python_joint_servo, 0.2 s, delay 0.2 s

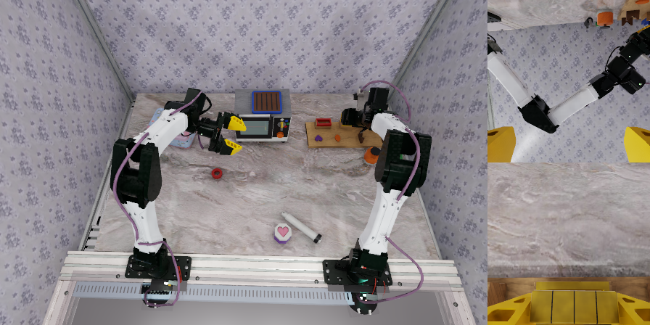R joints -9 124 92 -15 -11 -5, 564 -370 72, 68 7 -73, 2 -100 -8, 45. L joints -13 111 89 -48 73 -108, 357 56 207, -13 -95 -28, 99 -14 3, 69. Camera -167 13 906, 53 4 -85, 3 -100 -2
right.servo_j([-0.165, 2.171, 1.598, -0.258, -0.194, -0.082])
right.gripper.move(0.045)
left.servo_j([-0.232, 1.930, 1.551, -0.846, 1.280, -1.885])
left.gripper.move(0.069)

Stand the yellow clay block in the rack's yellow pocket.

right.servo_j([-0.151, 2.164, 1.564, -0.220, -0.168, -0.094])
right.gripper.move(0.066)
left.gripper.move(0.070)
